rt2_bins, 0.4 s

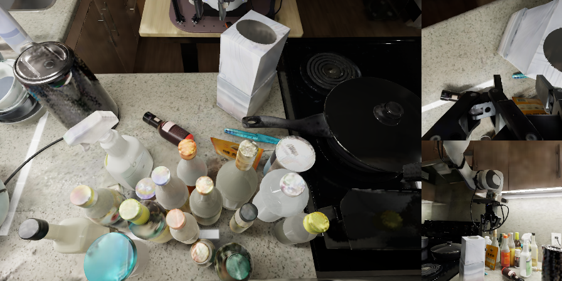R 507 -55 302, -6 13 -99, 33 94 10, 45. Camera 936 -54 592, -45 0 -90, 0 100 0

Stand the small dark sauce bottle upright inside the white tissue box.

0 138 88 101 146 139 35 126
